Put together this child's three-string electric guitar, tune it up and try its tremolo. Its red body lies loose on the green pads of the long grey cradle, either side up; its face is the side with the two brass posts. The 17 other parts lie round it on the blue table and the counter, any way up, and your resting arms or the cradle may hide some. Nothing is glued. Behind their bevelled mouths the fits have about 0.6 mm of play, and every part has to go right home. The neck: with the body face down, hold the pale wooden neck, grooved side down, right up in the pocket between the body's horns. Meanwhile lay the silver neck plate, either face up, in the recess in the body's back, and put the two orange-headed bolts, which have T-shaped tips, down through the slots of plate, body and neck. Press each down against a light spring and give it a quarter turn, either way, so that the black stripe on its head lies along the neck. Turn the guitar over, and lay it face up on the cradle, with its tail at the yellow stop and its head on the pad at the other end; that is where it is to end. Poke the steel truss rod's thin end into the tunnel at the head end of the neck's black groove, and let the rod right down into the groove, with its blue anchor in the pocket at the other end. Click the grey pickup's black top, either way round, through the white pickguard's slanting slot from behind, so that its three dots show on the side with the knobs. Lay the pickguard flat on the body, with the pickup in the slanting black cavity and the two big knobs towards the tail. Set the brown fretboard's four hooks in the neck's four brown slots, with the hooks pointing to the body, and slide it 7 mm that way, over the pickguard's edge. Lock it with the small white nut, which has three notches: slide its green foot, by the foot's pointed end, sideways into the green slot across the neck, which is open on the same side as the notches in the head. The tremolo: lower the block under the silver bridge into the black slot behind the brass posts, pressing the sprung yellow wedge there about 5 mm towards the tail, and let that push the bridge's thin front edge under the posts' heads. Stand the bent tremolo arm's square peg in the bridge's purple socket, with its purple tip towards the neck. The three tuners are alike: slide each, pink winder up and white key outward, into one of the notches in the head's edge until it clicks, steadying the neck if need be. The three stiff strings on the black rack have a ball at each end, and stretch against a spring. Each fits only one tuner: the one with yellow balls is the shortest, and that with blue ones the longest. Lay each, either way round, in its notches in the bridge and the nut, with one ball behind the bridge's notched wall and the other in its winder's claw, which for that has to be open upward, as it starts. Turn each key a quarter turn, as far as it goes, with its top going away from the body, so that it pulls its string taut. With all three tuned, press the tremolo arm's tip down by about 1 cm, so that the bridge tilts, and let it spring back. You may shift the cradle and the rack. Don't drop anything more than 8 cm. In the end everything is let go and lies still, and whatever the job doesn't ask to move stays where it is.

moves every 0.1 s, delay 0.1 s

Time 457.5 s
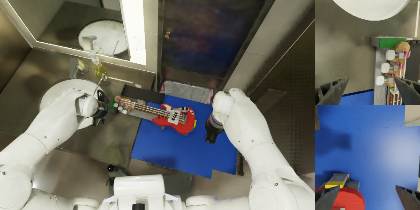C563 R564720324501600500472500404060e570619251 L444723353509594533523466591059e413621259

hold
hold
hold
hold
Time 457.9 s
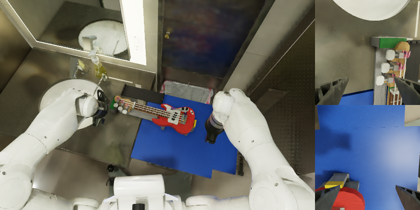C563 R564720324501600500472500404060e570619251 L444723353509594533523466591059e413621259

hold
hold
hold
hold
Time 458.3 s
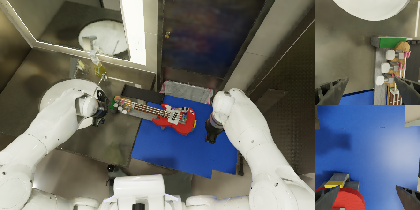C563 R564720324501600500472500404060e570619251 L444723353509594533523466591059e413621259

done
